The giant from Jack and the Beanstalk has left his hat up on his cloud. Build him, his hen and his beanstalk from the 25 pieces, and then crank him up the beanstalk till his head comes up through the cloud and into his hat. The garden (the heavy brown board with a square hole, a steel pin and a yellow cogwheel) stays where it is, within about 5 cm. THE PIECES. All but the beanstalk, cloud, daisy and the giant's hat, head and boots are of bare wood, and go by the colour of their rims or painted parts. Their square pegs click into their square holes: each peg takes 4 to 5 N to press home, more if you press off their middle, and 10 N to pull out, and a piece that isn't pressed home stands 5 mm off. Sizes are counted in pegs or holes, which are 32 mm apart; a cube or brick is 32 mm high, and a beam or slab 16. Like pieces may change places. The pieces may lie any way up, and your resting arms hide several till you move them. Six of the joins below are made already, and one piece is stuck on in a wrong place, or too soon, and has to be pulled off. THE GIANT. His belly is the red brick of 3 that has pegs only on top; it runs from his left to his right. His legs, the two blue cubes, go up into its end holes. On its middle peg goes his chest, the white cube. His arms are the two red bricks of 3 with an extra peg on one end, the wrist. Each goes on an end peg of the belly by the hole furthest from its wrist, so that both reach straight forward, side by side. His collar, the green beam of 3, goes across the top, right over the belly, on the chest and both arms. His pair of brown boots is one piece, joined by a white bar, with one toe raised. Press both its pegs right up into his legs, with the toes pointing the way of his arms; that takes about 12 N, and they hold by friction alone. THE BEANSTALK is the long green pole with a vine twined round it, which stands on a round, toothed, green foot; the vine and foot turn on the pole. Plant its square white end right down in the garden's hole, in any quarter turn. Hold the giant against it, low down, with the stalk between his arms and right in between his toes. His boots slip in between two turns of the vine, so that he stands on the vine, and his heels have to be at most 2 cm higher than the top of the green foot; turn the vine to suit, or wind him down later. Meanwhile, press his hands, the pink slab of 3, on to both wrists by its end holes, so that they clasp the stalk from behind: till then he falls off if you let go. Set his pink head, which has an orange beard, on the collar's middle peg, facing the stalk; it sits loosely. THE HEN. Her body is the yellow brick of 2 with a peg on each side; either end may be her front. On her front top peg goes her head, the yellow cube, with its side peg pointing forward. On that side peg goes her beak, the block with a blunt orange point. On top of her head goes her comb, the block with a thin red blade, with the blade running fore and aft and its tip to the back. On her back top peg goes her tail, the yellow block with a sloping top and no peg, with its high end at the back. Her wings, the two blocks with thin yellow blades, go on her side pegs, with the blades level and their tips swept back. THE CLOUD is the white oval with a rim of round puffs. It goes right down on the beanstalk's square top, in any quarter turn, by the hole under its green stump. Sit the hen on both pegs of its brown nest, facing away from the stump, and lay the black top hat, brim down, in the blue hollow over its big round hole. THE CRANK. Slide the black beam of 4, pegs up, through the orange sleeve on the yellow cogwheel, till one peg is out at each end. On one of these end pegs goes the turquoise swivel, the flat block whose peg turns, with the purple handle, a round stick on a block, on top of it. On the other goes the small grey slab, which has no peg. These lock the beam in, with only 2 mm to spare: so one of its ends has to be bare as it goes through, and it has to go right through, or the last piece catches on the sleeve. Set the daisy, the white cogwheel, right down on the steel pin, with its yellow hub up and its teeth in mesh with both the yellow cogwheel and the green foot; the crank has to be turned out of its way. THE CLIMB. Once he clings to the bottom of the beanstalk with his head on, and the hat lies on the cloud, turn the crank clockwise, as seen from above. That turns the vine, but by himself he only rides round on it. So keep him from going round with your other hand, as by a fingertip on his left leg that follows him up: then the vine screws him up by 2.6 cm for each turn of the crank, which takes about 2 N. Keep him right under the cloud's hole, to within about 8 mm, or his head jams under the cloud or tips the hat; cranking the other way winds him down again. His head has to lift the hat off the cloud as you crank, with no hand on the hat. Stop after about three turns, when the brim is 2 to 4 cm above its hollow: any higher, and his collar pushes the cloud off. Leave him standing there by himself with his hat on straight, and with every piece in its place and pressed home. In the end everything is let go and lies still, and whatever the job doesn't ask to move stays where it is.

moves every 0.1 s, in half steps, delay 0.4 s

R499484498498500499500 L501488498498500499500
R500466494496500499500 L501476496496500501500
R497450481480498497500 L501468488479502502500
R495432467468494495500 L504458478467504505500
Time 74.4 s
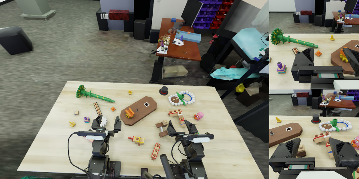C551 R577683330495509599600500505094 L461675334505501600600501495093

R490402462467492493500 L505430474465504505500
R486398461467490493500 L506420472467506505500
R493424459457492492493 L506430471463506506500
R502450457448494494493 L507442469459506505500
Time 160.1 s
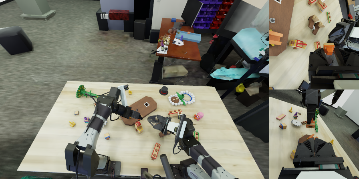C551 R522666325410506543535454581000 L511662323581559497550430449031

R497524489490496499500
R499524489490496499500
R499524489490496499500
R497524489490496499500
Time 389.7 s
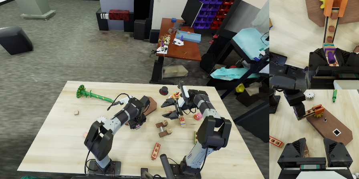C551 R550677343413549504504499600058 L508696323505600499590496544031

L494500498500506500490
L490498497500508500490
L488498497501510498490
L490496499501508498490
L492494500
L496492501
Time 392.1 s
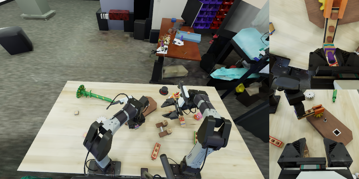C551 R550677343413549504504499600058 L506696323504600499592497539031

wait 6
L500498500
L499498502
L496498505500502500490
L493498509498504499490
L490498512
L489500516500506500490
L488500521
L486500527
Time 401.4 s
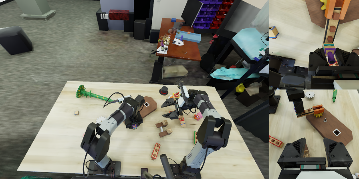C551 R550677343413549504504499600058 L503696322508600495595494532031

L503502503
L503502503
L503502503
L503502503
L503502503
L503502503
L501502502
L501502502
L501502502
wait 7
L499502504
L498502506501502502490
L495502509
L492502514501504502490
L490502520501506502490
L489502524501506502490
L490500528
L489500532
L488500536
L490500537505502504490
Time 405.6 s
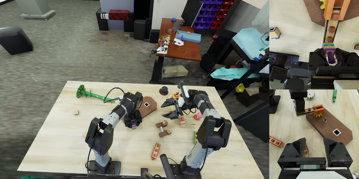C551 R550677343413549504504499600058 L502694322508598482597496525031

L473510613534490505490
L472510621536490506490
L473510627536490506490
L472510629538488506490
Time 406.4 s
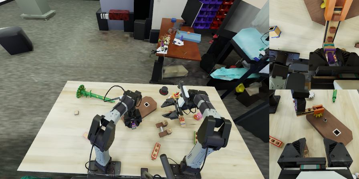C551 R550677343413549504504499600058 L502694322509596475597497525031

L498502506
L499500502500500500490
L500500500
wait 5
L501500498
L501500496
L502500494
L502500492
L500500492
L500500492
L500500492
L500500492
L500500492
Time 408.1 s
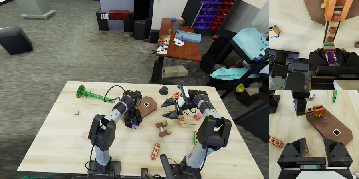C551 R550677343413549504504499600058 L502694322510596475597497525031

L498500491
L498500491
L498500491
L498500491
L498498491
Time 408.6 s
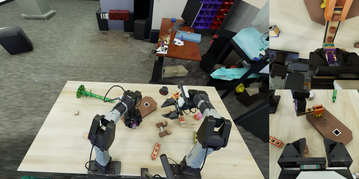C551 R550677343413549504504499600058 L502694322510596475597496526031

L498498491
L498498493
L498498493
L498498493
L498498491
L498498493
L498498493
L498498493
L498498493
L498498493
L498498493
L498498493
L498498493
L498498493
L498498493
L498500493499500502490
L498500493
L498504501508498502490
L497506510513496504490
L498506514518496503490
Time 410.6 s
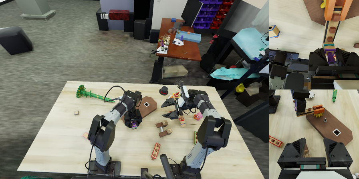C551 R550677343413549504504499600058 L502694322510596476597496526031

L500504516520494503490
L500504516520494503490
L500502515520492502490
L501500511518492501490
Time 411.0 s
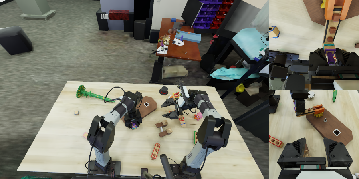C551 R550677343413549504504499600058 L502695322509597478597496524031

L500498508516492500490
L501496504513494499490
L501496504508494500490
L501496504506494500490
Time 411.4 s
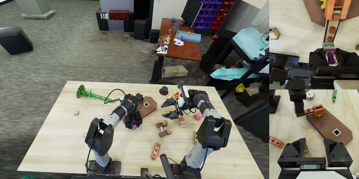C551 R550677343413549504504499600058 L502696321508598484597496524031

L501494504504494499490
L501494504504494499490
L501494504504494499490
L501494504504494499490
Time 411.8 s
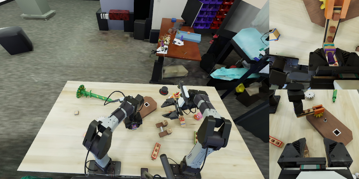C551 R550677343413549504504499600058 L502697321507599488597496525031

L501494504504494499490
L501494504504496499490
L500494506504496499490
L499494504504496499490
L498494506504496499490
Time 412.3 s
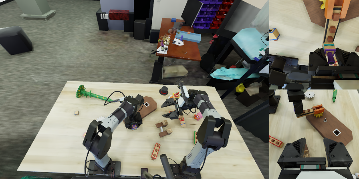C551 R550677343413549504504499600058 L502697321507599489597496525031

L499494504504496499490
L501494504504496499490
L499494504504496499490
L499494504504496499490
L499494504504496499490
L499494504504496499490
L499494504504496499490
L500494506
L501494504
L501494504
L499494504
L499494504
L499494504
L499494504
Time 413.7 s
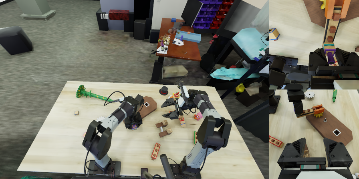C551 R550677343413549504504499600058 L502697321507599489597496526031

L499494504
L499494504
L499496504
L499496504
L499498504
L499498504
L503498505500496500490
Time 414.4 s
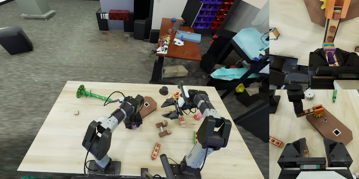C551 R550677343413549504504499600058 L502696321508599490596495527031

L505498505500494500490
L507498506499492498490
L509498507498490499490
L509498507498492499490
L507498506498492499490
L507498506498494499490
L505498505
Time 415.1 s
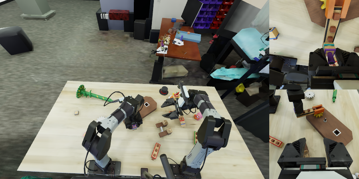C551 R550677343413549504504499600058 L503696321508599490596495528031

L505498505
L505498505
L505498505
L505498505
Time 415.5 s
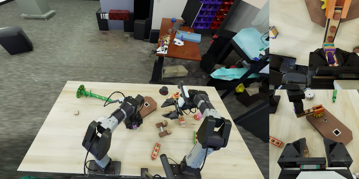C551 R550677343413549504504499600058 L503696321508599490595495530031

L505498505
L503500505
L501502504
L501504504
L501504504
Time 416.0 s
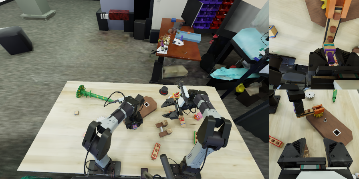C551 R550677343413549504504499600058 L503696322509599490595495531031

L501504504
L501504504
L501504504
L501502504
L501502504
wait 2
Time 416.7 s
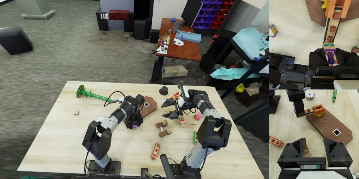C551 R550677343413549504504499600058 L504696322509599490595495532031

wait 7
L503502505
L502502507
L501500511501498498490
L500500515502496501490
L497500518
L496500522502494501490
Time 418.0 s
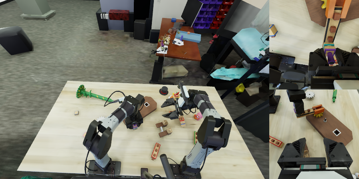C551 R550677343413549504504499600058 L504696322509599489595495532031

L492500527504494501490
L489500530504496501490
L486500534508496502490
L485502539510498503490
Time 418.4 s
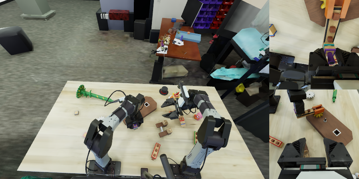C551 R550677343413549504504499600058 L504696322509599487594496533031

L483502545512498503490
L482502549512496503490
L482502549513496504490
L481504555515496504490
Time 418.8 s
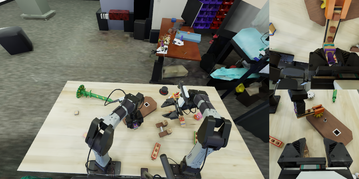C551 R550677343413549504504499600058 L505695322511598484594495533031

L479506559517494505490
L478506564517494505490
L478508564519494507490
L477508568521494508490
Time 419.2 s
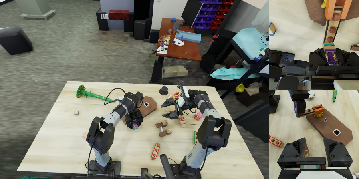C551 R550677343413549504504499600058 L504695322511597481594496532031

L475510574523494508490
L472510579525494507490
L473512580525494507490
L472512586527492508490
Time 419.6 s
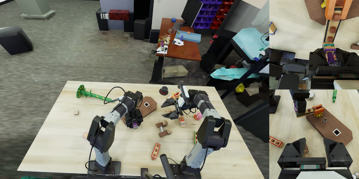C551 R550677343413549504504499600058 L504694322512597478595496532031

L470512591529492508490
L469512597529490508490
L471512598531490507490
L469512602533490507490
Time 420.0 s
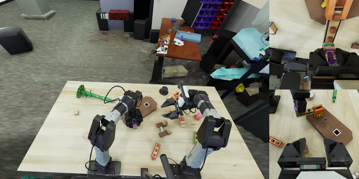C551 R550677343413549504504499600058 L504694322512596475595497531031

L467512609535488508490
L466512615535488508490
L500500500500500500490
L500500500500500500490
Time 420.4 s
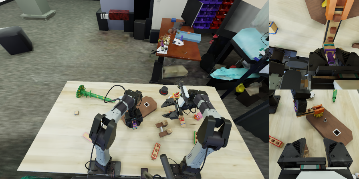C551 R550677343413549504504499600058 L503694322511596473595497530031

L497502503
L497502510
L498502506
L499500502502500501490
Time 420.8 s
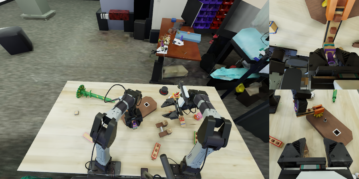C551 R550677343413549504504499600058 L503694322512595470595498530031

L500500500500500500490
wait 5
L501500498
L501500496
L502500492
L502500492
L502500492
L500500492
L500500492
L500500492
L500500492
L500500492
L500500492
L500500492
L500500494
L500500494
L498500493
L498500493
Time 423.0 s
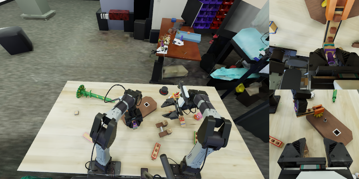C551 R550677343413549504504499600058 L504694322512595471595497530031

L498500493
L498500493
L498500493
L498500493
L498500493
L498500493
L498500493
L498500493
L498500493
L498500493
L498500493
L498500493
L498500493
L499500496
L499502496502500501490
L503506505508498500490
L505510512515496500490
L507510519516494500490
L509510519516492500490
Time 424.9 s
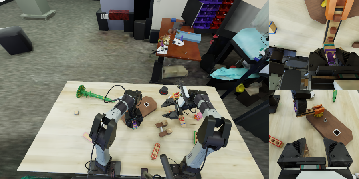C551 R550677343413549504504499600058 L504694322512595472595497530031

L509510521519492499490
L508510517519492499490
L507510512517492499490
L508508508513494499490
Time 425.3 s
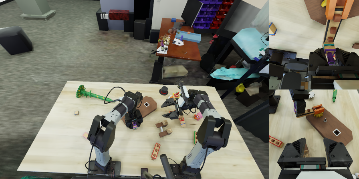C551 R550677343413549504504499600058 L504695321511596476595496530031

L507506504509494498490
L509504505505494497490
L509502507503494497490
L509502507
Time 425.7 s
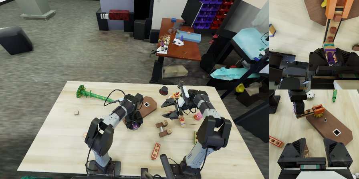C551 R550677343413549504504499600058 L504697321511598483595495531031

L509502505
L509502507
L507502506
L507502506
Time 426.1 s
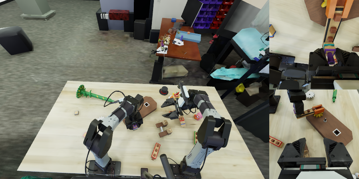C551 R550677343413549504504499600058 L504697321511598485595494531031

L507502506
L507502506
L507502506
L506502508
L506502510
L504502514
L503502519503496497490
L502502523503496497490
L500500529505496495490
L500500531505496495490
L499500535505496495490
L496500536505494495490
L495500540505494495490
L495500546504492495490
L494500552505492497490
L494502552505492497490
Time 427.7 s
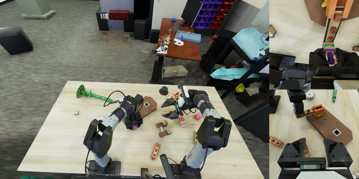C551 R550677343413549504504499600058 L504697321511598485595494530031

L491504556508494500490
L489504561510494501490
L488504565510492501490
L487506569512492501490
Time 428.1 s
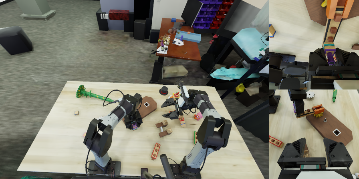C551 R550677343413549504504499600058 L504696321514597482595492531031

L485508575514494502490
L485510577515494504490
L483510583518492503490
L483512589520492503490
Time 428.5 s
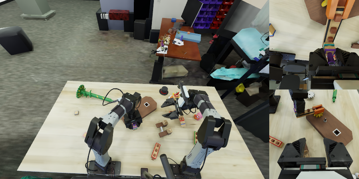C551 R550677343413549504504499600058 L503695321515596478595492531031

L482512593520492503490
L481514597522490504490
L480514602524490503490
L479516604526488503490
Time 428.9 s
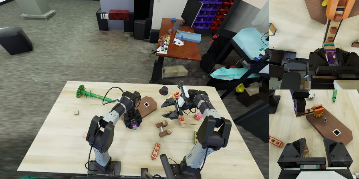C551 R550677343413549504504499600058 L503694321515596475595493530031

L477518610526488503490
L500500500500500500490
hold
L500502506
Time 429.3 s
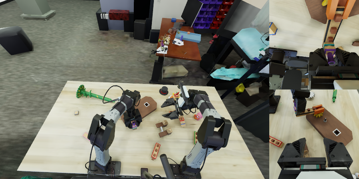C551 R550677343413549504504499600058 L503694321515595471596494529031

L497502512
L497502512
L497502512
L498500508502498501490
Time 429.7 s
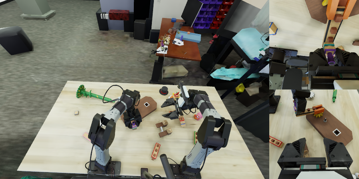C551 R550677343413549504504499600058 L503694321515594470596494529031

L499500502
L500500500500500500490
hold
hold
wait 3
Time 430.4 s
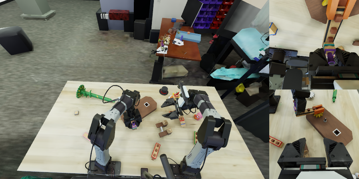C551 R550677343413549504504499600058 L503694321515594470596494528031

L500502500502498501490
L502506501506498502490
L504514516518494501490
L508520529531490502490
L509522527531490502490
L510520524528490504490
L508516517522490502490
L508514508516490500490
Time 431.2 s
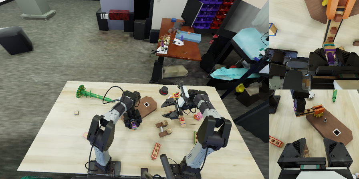C551 R550677343413549504504499600058 L503695321515595474596493528031

L508510508511492497490
L508510508507492498490
L510510509503494497529
L510510509503494497529
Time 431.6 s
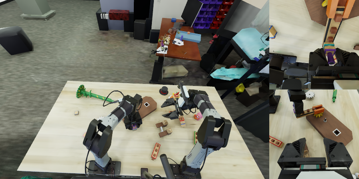C551 R550677343413549504504499600058 L503697320512598484596493529031

L510508509503494497525
L509500527511496499500
L508498540515496498500
L505498541515496498500
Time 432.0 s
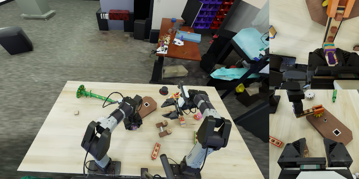C551 R550677343413549504504499600058 L503698319513598485595492530046

L504498547519496499500
L502500551520496502500
L495502569531492507500
L490502587540490511500
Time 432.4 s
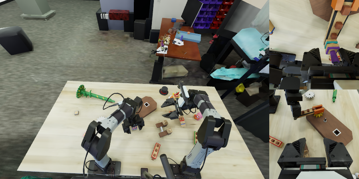C551 R550677343413549504504499600058 L503699316513597481595493531059

L489500590555490518500
L490496587567490521500
L495488577575490521500
L498474581580488518500
L501468585585486515500
L502466588586484514500
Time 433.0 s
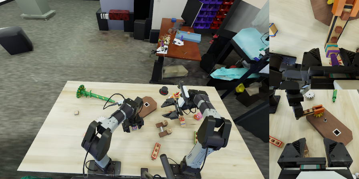C551 R550677343413549504504499600058 L502700318507599488595497531059

L503466584586484514500
L508460583586484512500
L512456582587484510500
L513450579586484505500
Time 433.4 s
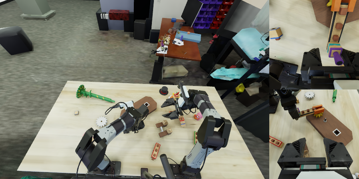C551 R550677343413549504504499600058 L500702318495599512596501529059

L514448575586484503500
L516446569587486501500
L521452558577488499500
L525458551566490496500
